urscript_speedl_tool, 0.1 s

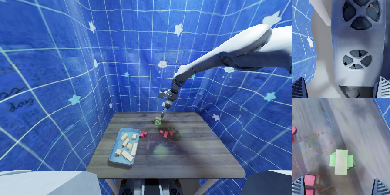R 148 494 583, -22 97 9, 37 0 93, 110. L -218 931 34, -2 100 7, 100 2 0, 119. Base. Camera 648, -1 49 87, 100 1 0

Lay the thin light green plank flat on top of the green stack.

speedl(in_tool([-0.013, -0.004, -0.006, 0.02, 0.01, 0.02]), a=5) # right
rq_move(1) # right
speedl(in_tool([0.000, 0.000, 0.000, 0.00, 0.00, 0.00]), a=5) # left
rq_move(2) # left
set_base([0.000, 0.000, 0.00])
